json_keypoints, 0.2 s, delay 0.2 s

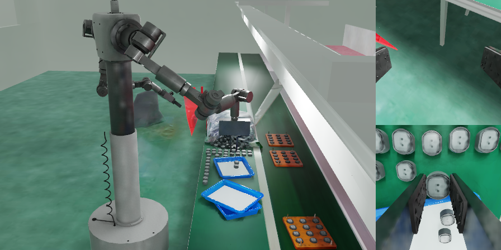R 485 -435 56, 1 -1 -100, 83 -55 1, 22. L 560 423 79, 76 1 -65, 1 -100 0, 94. Base. Camera -593 -1919 861, 44 83 -34, 88 -47 0
{"right": {"points": [483.3, -434.6, 176.4, 467.2, -423.4, 56.1, 502.5, -446.9, 56.7]}, "left": {"points": [468.8, 421.8, 156.8, 560.6, 365.9, 78.7, 559.3, 479.9, 78.8]}, "base": [0.0, 0.0, 0.000]}

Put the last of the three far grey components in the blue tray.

{"right": {"points": [463.5, -447.1, 175.9, 450.1, -438.1, 55.7, 479.6, -457.8, 56.2]}, "left": {"points": [468.7, 421.8, 156.7, 560.6, 366.1, 78.7, 559.3, 479.4, 78.8]}}
